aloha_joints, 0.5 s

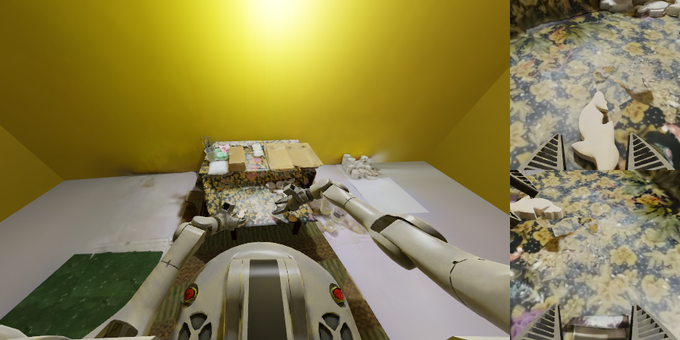R joints -18 -27 -38 -52 0 -8 57, 576 -96 25, 21 62 -76, 94 -33 -1, 69. L joints 59 18 13 -103 -2 43 -19, 522 119 18, 61 -35 -71, -49 -87 1, 63. Base. Camera 42 24 756, 78 0 -63, 0 -100 -1
[1.036, 0.315, 0.219, -1.797, -0.043, 0.748, -0.326, 0.52, -0.317, -0.469, -0.656, -0.912, -0.008, -0.141, 0.998, 0.57, 0.000, 0.000, 0.000]

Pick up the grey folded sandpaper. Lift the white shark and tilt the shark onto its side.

[1.038, 0.315, 0.217, -1.795, -0.043, 0.737, -0.328, 0.39, -0.317, -0.468, -0.656, -0.919, -0.011, -0.144, 0.997, 0.44, 0.000, 0.000, 0.000]
